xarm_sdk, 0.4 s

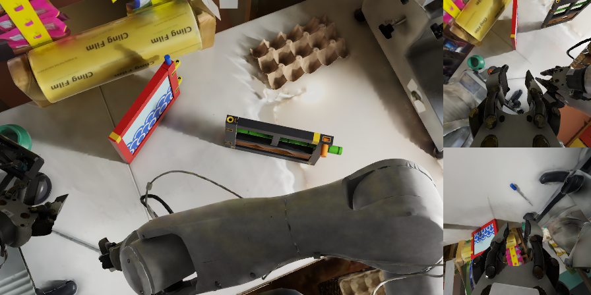R 358 138 162, 30 34 -89, -14 94 31, 32. L 451 188 316, 41 -49 -76, -77 -64 0, 32. Camera 200 2 1063, 28 -12 -95, -39 -92 0
right.set_servo_cartesian([358.3, 138.5, 161.6, 160.8, 19.0, -178.2])
right.set_gripper_position(224)
left.set_servo_cartesian([451.1, 188.0, 315.6, -179.6, -40.1, -50.5])
left.set_gripper_position(225)

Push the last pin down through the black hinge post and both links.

right.set_servo_cartesian([354.9, 155.1, 123.5, 167.8, 24.8, -160.4])
right.set_gripper_position(232)
left.set_servo_cartesian([451.1, 188.1, 315.5, -179.6, -40.1, -50.6])
left.set_gripper_position(228)
